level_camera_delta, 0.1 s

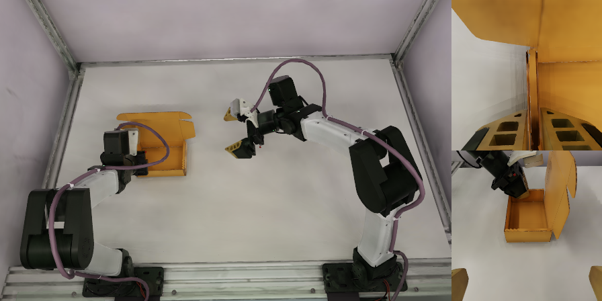R -14 791 491, -91 41 -2, -2 1 100, 92. L -292 908 479, -2 79 62, 100 1 3, 6. Camera 943, -2 87 48, 100 3 0

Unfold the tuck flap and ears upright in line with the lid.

R500500500500500500501 L500501500500500500516
